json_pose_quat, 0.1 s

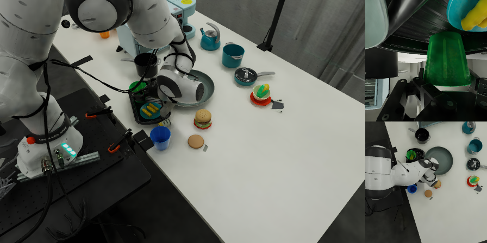R 365 79 72, -31 87 -39, -94 -33 0, 78. Camera 44 -638 791, 39 48 -78, 78 -63 0
{"arm": {"position": [0.365, 0.079, 0.072], "rotation": [0.317, -0.680, 0.483, 0.451], "gripper": 0.078}}

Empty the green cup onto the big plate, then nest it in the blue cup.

{"arm": {"position": [0.367, 0.079, 0.102], "rotation": [0.319, -0.664, 0.500, 0.455], "gripper": 0.038}}
